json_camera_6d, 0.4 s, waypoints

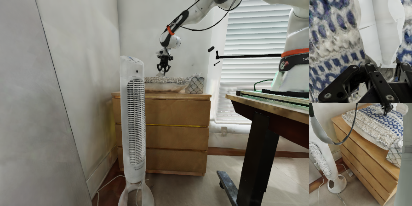R 77 -274 1008, -12 93 34, 92 23 -32, 33. Camera 93, 0 -98 -20
{"arm": {"position": [0.077, -0.274, 1.008], "rotation": [0.375, -0.272, 0.886, 0.919, 0.230, -0.319], "gripper": 0.033}}

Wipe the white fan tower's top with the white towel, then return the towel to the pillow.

{"arm": {"position": [0.073, -0.273, 1.008], "rotation": [0.367, -0.266, 0.891, 0.921, 0.241, -0.308], "gripper": 0.000}}
